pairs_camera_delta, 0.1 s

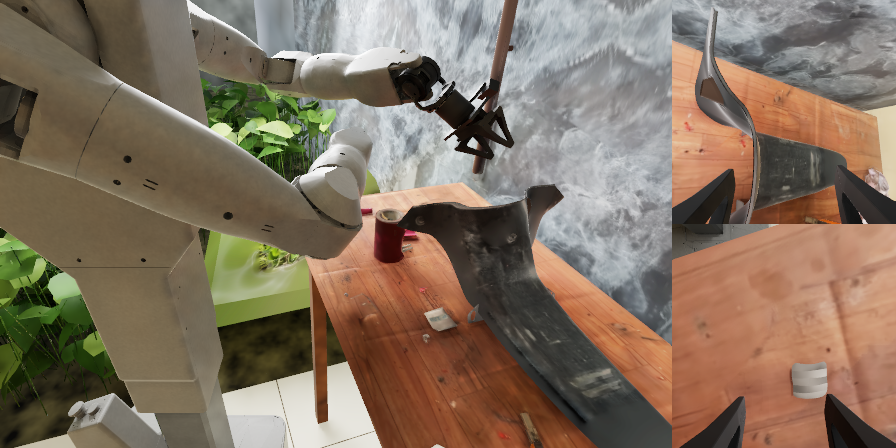R -1 -13 1094, -21 83 52, 1 -53 85, 45. L 324 -152 821, 76 64 6, 23 -18 -96, 59. Camera 626, 0 -84 -54

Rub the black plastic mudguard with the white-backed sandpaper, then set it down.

R: position x=+8 y=-5 z=+7 rotation rx=+0.7 ry=+0.8 rz=-0.6 grip=-1 | L: rotation rx=+0.1 ry=+0.0 rz=+0.0 grip=+1
